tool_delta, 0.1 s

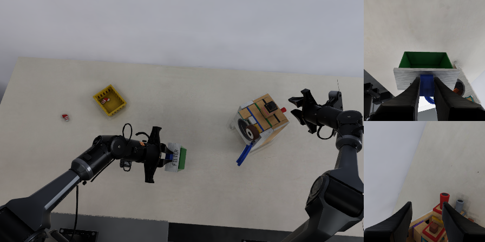R 403 819 404, -31 68 66, 37 73 -58, 44. L -41 794 212, 58 81 12, 12 -23 96, 18. Camera 966, 0 92 39, 100 0 0

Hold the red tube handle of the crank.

R492535511496495505499 L500500500500500500482
